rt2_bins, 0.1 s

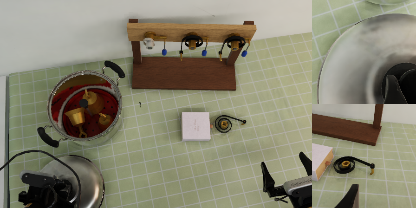R 172 -289 153, 94 5 -34, 9 -99 8, 100. L 199 321 131, 47 -20 -86, -33 -94 4, 36. Camera 95 74 987, 33 -5 -94, -15 -99 0

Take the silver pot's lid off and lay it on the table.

0 128 128 128 128 128 128 0 133 136 124 129 126 130 255
